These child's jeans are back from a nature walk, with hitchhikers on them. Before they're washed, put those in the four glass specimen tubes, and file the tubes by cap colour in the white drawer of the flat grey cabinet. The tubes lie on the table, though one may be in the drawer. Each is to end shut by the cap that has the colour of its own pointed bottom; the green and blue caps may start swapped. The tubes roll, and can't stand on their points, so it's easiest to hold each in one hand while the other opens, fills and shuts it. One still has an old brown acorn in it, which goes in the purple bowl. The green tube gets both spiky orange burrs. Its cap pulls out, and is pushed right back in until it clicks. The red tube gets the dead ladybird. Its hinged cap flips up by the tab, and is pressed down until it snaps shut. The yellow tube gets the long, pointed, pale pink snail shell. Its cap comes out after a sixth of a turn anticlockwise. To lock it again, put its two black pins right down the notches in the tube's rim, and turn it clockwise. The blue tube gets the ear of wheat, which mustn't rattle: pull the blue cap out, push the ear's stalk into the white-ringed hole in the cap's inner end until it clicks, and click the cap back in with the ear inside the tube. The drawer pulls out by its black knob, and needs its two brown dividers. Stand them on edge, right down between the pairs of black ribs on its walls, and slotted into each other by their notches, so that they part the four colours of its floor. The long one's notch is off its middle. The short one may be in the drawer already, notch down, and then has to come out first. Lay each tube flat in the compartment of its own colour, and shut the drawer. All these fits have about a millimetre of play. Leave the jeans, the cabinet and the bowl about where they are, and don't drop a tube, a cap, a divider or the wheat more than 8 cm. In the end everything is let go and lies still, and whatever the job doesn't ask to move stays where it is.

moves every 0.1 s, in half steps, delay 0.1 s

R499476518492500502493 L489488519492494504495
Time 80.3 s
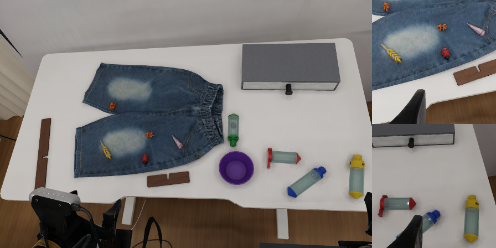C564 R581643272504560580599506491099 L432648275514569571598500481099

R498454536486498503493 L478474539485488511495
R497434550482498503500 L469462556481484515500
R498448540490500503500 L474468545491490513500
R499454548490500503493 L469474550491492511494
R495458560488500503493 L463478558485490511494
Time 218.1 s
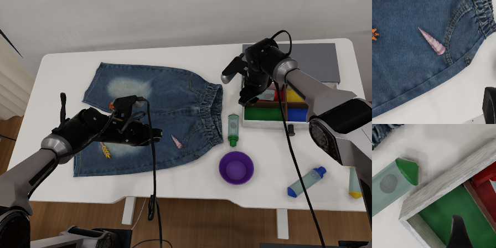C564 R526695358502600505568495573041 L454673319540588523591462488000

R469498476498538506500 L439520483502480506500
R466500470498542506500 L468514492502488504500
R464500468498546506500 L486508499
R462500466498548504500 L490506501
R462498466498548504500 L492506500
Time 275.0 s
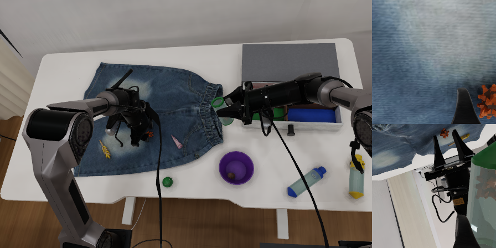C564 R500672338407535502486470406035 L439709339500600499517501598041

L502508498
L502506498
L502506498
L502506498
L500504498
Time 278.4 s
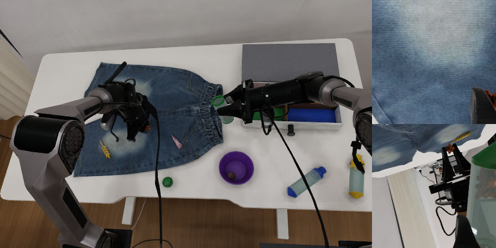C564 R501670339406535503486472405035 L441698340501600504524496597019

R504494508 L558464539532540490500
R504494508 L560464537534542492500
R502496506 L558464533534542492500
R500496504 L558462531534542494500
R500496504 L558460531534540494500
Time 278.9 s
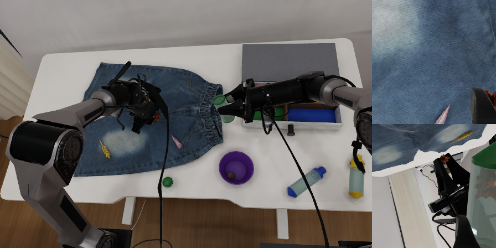C564 R501670340406535504486472405035 L452691348510597523552475581019

L560458529536540496500
L559456527536540496500
L559456525538540498500
L557454523538540500500
L559450521540536500500
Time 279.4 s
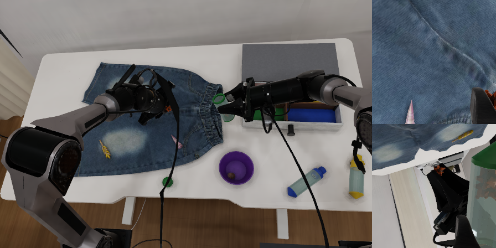C564 R501670340406535504486473405035 L462685352519591538570461559019

L561444521542534500500
L565436519546528496500
L569430516548524492500
L553444513536516492500
L553442509536514490500
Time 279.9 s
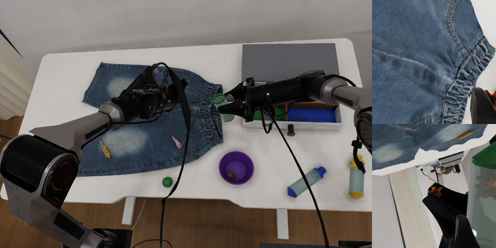C564 R501670340406535504486473405035 L474675355530578555578447533019

L556436505537514488500
L552440501535512488500
L558434497539514488500
L560428491541514488500
L544442494532510490500
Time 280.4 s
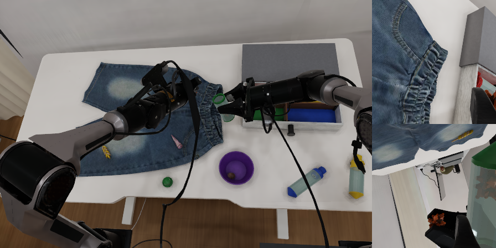C564 R501669340406535504486473405035 L486665354541561567577437511019

L538444492534512496500
L534446490538516502500
L535446484544520508500
L533444484547522512500
L529448482547520516500
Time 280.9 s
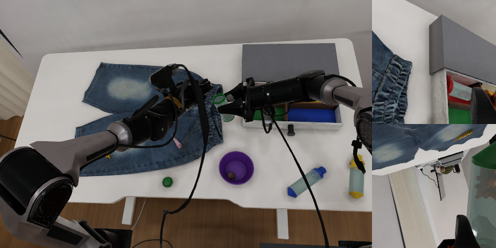C564 R501669340406535504486473405035 L493658351548547574580441486019

L523452483545518516500
L515460487535512510500
L511476489526506507500
L509486489520504505500
L509492487516502503500
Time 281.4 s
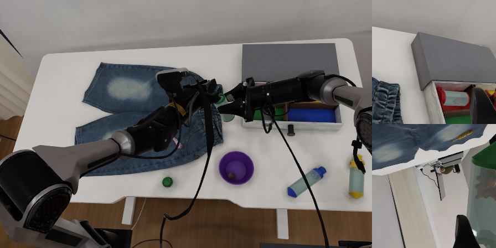C564 R501669340406535504486473405035 L496654349551538577582452470019

L509498489514502503500
L509504489514502503500
L507506490514502503500
L506502492512502503500
L504498494508500502500
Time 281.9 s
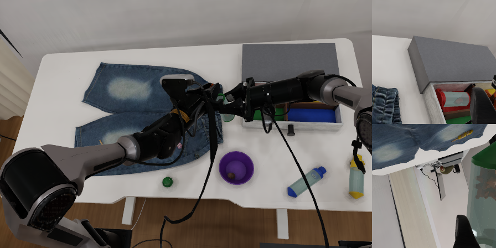C564 R501669340406535504486473405035 L498656347552535578583457464019

L502494498506500500500
L500494498
L498494500
L498494500
L498494500
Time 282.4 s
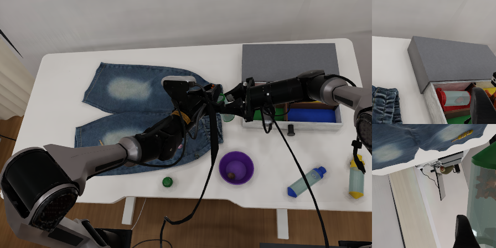C564 R501669340406535504486473405035 L498656347552535578583458464019

L498494500
hold
hold
hold
L504508496
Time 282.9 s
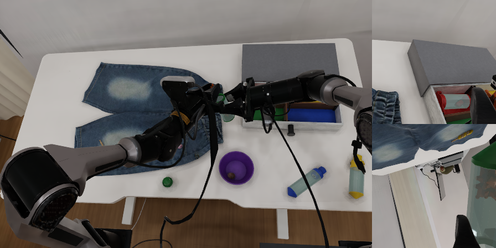C564 R501669340406535504486473405035 L498655347552533579583458464019

L508514494
L510518493
L508518496
L506516496
L506516496
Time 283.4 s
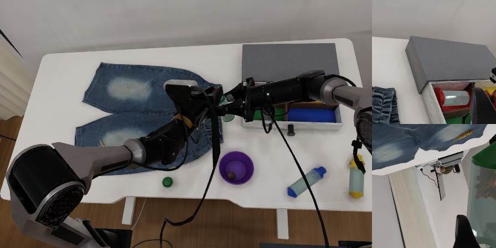C564 R501669340406535504486473405035 L500658345552533579583458463019

L506514496
L504510498
L500504500
hold
hold
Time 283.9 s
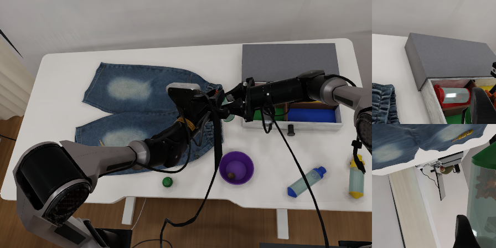C564 R501669340406535504486473405035 L501660345552533579583458463019

hold
L498502502500498500514
L498502500500498500512
L500500500500498500507
hold
hold
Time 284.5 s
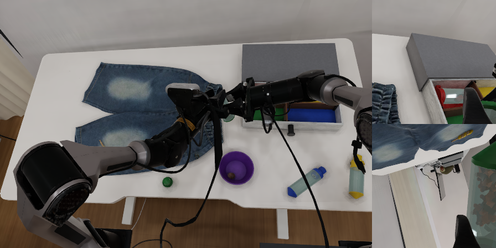C564 R501669340406535504486473405035 L500660345551533579583458464031

hold
hold
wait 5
L478468491
L457436480
L454462460488506509500
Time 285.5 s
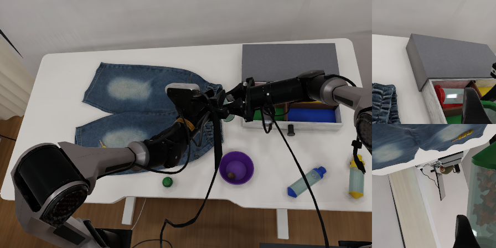C564 R501669340406535504486473405035 L498656344551532579583458463031

L463506448479512515500
L475554443467516524500
L483576445465518528500
L479580449463516528500
L473580449463514528500
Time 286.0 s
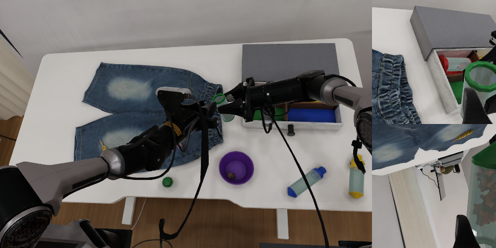C564 R501669340406535504486473405035 L493662334552553567585463463031

L465576448463510528505
L459572448461506528505
L453568444461504528500
L449566443459502526500
L458546456469502520500
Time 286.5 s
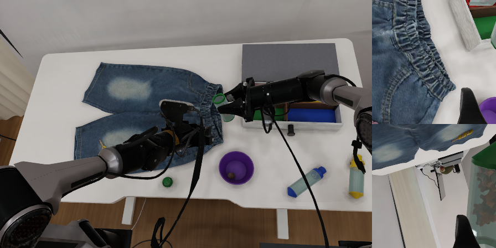C564 R501669340406535504486473405035 L487677324543577548589470467035

L455542452469502520500
L453542446467502520500
L445544439465504524500
L439544435465504528500
L433540435466506532505
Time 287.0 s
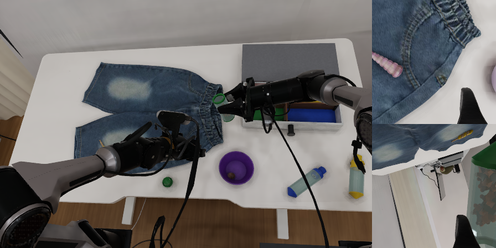C564 R501669340406535504486473405035 L479685314532590529593477470035

L427534438468506534505
L425526444470504534500
L429520452476502531500
L438514459479500525500
L456508472487500517500
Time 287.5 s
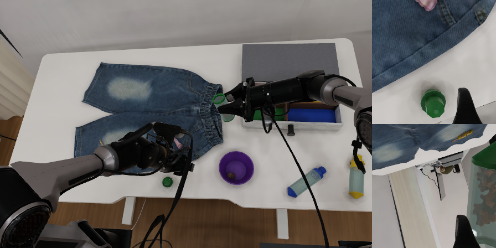C564 R501669340406535504486473405035 L467690304514598511595490470039

L461506476489500515500
L463504478489500515500
L463502478489500515500
L465502480491498515500
L467500482493498512500
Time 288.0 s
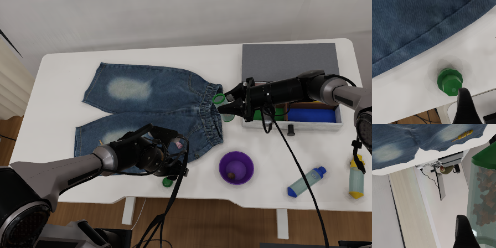C564 R501669340406535504486473405035 L462691301507600505595495469039

L469500484493498512500
L469500484493498512500
L469502484491498513500
L473500487493498510500
L479500489494498506500
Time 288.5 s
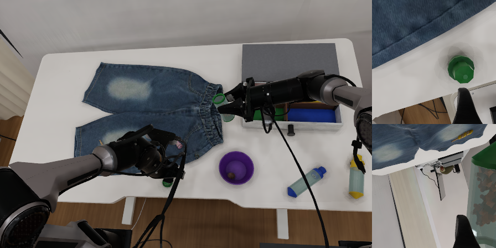C564 R501669340406535504486473405035 L459691299502600502595498469039

L484500493496498506500
L486500495
L486500495
L486500495
L490500495
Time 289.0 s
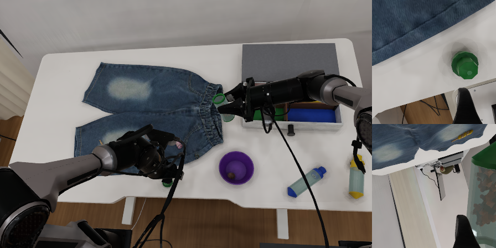C564 R501669340406535504486473405035 L458691298500600501595500469039

L492500496
L496500498
hold
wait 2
L500528500
L500552500
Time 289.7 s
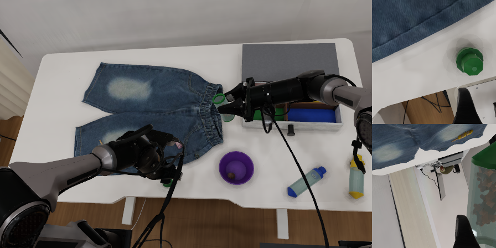C564 R501669340406535504486473405035 L457693297499600499595501470039

L502564502
L506554508
L509544510
L506538508
L506536506
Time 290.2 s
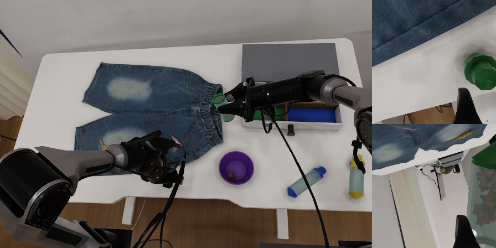C564 R501669340406535504486473405035 L457702297498600499595501470039

L504530504
L504526504
L504524504
L504524504
L504522504
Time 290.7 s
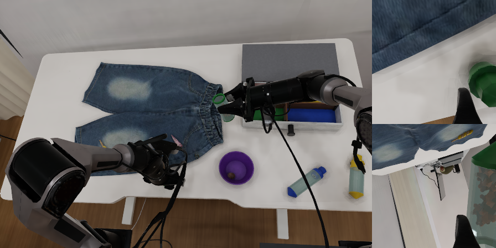C564 R501669340406535504486473405035 L457707297498600499595501470039

L504518504
L504512504
L502508504
L502506504
L502506502
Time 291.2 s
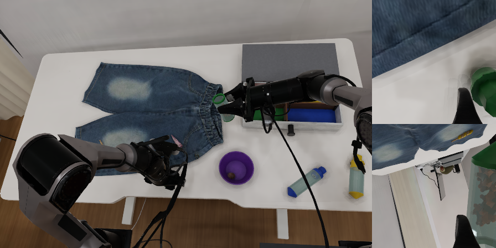C564 R501669340406535504486473405035 L457708298498600499595501470039

L504506502
L502504502
hold
hold
hold
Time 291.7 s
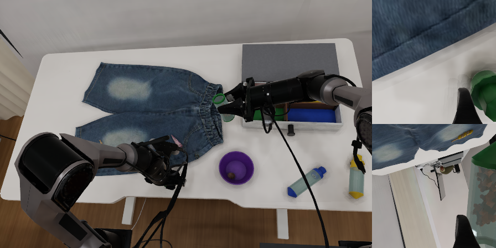C564 R501669340406535504486473405035 L457709298499600500595501470039

hold
L500500500500502500460
L500500500500500500460
L500500500500500500475
L500500500500500500480
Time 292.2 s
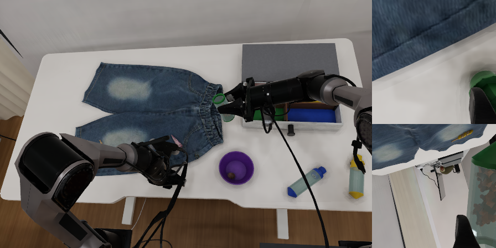C564 R501669340406535504486473405035 L457709298499600500595501470021

L500500500500500500480
L500500500500500500480
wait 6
R503522478508492494490 L500480500
R506544456515486487490 L500458500
R506544456515486487490 L500456500
R507550448519484485490 L502452498
R509554441521480483490 L506448502
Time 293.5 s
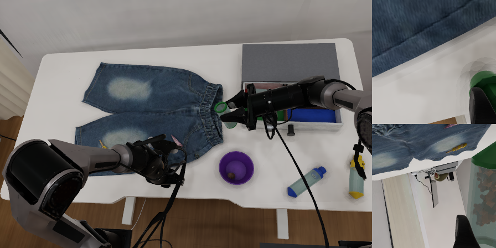C564 R503676333408540500492481402035 L457703298499600500595501469021

R505544450519482485490 L508456504
R505542450515482487490 L531456518499490490490
R507538450515482489490 L552456533499482484490
R509540445517480487490 L568448544497478478490
R508532458513486489490 L552458533497482484490
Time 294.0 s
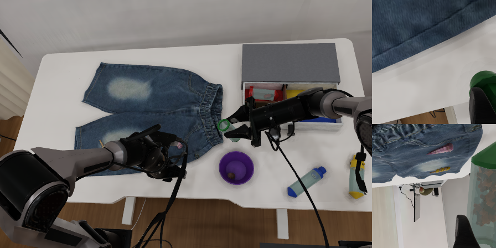C564 R505683324411546494503492400035 L464696303506600501597494477021

R505520474508492492490 L552458531497482482490
R501510486504496496490 L556456531495482480490
R500508492 L566448539495480476490
R500506492 L556458529495484480490
R500506492 L553456527493486480490
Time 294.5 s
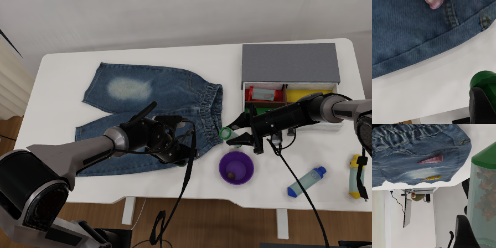C564 R505684323412547493505494400035 L473688310517598501598483488021

R500506492 L557450527493486478490
R500506492 L566442533493486474490
R500506494 L553452525495488480490
R500504496 L553448523495490478490
L555444523493492476490
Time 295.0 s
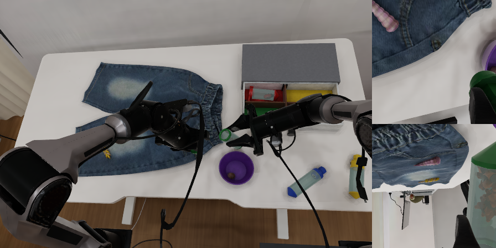C564 R505685321413548492506494400035 L483681316530596500595470497021

L557438525493492474490
L553444521495492476490
L547454518495494480490
L543464514495496484490
L539470510495498484490
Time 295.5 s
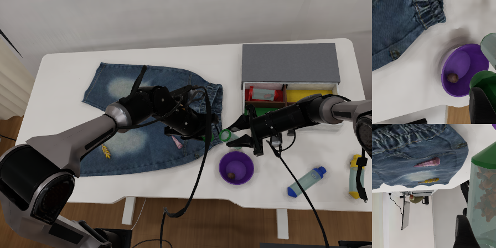C564 R505685321413548492506495400035 L492672321542591500591458503021

L532472508497498486490
L530474504497500488490
L522478503498500492490
L520486501498502494490
L520494499498502494490
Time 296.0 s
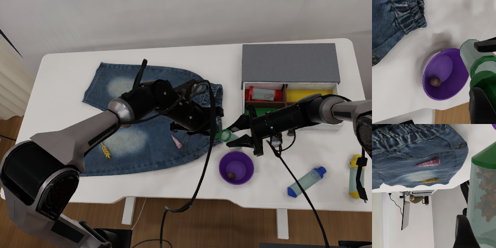C564 R505685321413548492506495400035 L496671322546589500589454505021

L522498497500502494490
L524500497500502494490
L522496497
L518494499
L514490501
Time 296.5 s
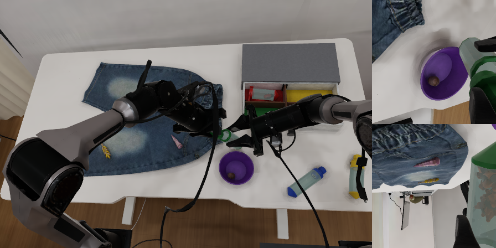C564 R505685321413548492506495400035 L497673321546589498589454505021

L512488501
L512488501
L512488501
L512488501
L508490504
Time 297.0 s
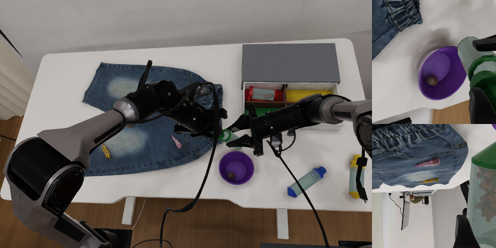C564 R505685321413548492506495400035 L498672321547588498588453505021

L504492504
L502494502
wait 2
L502504502
L506508502498500498490
L506510502
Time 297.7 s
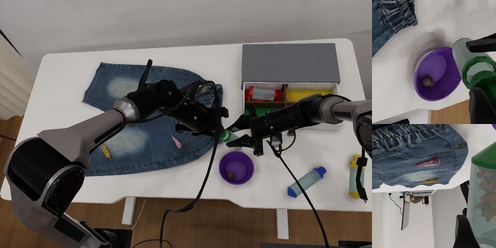C564 R505685321413548492506495400035 L499671322548587498587452505021

L504510500
L502508500
L500508500
L500508500
L500506500
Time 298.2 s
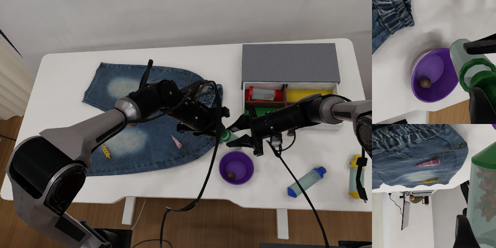C564 R505685321413548492506495400035 L500672322549587498587451505021

L500504498
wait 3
L500504500
L502506500
L502506500
L502506500
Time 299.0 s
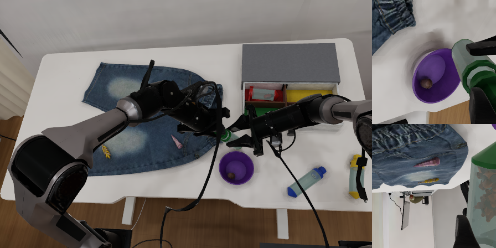C564 R505685321413548492506495400035 L500673322549587497587451505021

L502506500
L504506500
L504508498
L504508498
L502506500
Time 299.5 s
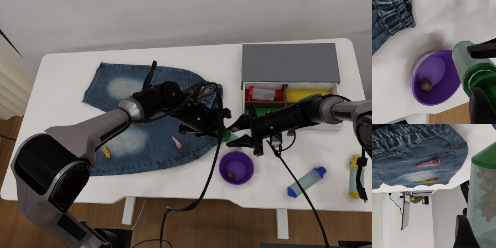C564 R505685321413549493506495400035 L501674322549587497587451505021

L502504498
hold
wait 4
L504508498
L506512498
L506512500
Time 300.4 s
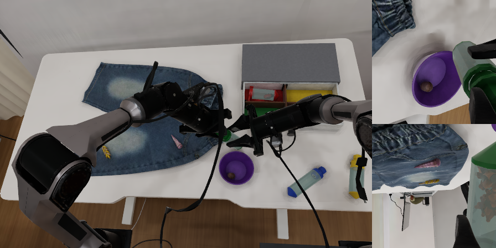C564 R505686322413549493505495400035 L501675322549587498587451505021

R498496500 L508514500498500498490
R496494498 L508516498
R496494498 L506514498
R498496500 L504506498
L500504500
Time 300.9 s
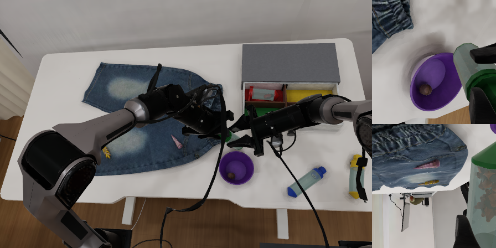C564 R506686321413549493505495400035 L502677322550587497587451505021

R498496500
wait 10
L500502500498500500522
L500500500500500500522
L500500500500500500517
hold
